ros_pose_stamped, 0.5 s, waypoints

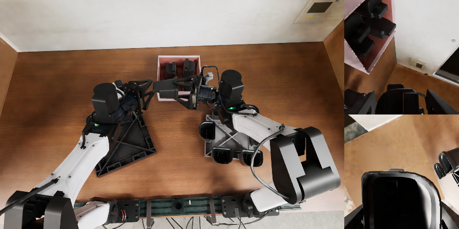R 388 0 217, 28 95 -13, -40 -1 -92, 62. L 400 92 219, 71 -62 -34, 42 -2 91, 48. Camera 66 22 794, 37 -1 -93, -4 -100 -1
right_pose: {position: {x: 0.3877, y: -0.0002, z: 0.2174}, orientation: {x: -0.708, y: 0.251, z: 0.036, w: 0.659}}
right_gripper: {position: 0.0622}
left_pose: {position: {x: 0.3997, y: 0.0917, z: 0.2187}, orientation: {x: 0.693, y: 0.435, z: 0.167, w: 0.549}}
left_gripper: {position: 0.0479}

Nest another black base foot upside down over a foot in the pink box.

right_pose: {position: {x: 0.3877, y: -0.0002, z: 0.2174}, orientation: {x: -0.708, y: 0.250, z: 0.033, w: 0.660}}
right_gripper: {position: 0.0554}
left_pose: {position: {x: 0.4027, y: 0.0772, z: 0.2265}, orientation: {x: 0.699, y: 0.425, z: 0.152, w: 0.555}}
left_gripper: {position: 0.0322}
